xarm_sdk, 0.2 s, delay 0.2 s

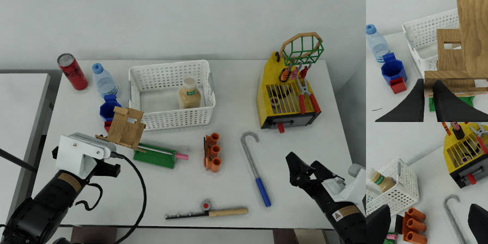R 202 -240 243, 88 23 -41, -5 -82 -56, 78. L 240 215 273, 84 -23 -49, -28 -96 -3, 8. Camera 3 14 854, 44 3 -90, 2 -100 -3
right.set_servo_cartesian([202.0, -240.2, 243.4, -126.2, -45.7, -47.8])
right.set_gripper_position(745)
left.set_servo_cartesian([239.7, 215.3, 272.8, -176.0, -60.5, -19.7])
left.set_gripper_position(78)

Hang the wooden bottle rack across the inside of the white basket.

right.set_servo_cartesian([219.9, -202.9, 290.4, -123.8, -33.8, -48.6])
right.set_gripper_position(690)
left.set_servo_cartesian([251.3, 188.7, 314.6, -145.3, -65.0, -56.6])
left.set_gripper_position(0)
